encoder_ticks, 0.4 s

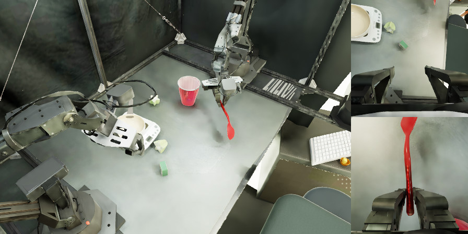R joints 9 -7 44 16 42 -47, -89 -176 74, -23 18 -96, 70 72 -3, 10. L joints -22 -52 43 4 70 -31, -60 281 241, -15 -48 -86, -96 -13 24, 54. Camera -383 514 751, 42 -55 -72, -79 -61 0
2153,1969,2545,2232,2531,1519,10,1795,1461,2536,2092,2847,1699,54

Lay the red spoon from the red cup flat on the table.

2135,2016,2606,2351,2413,1389,0,1795,1461,2536,2092,2847,1699,54
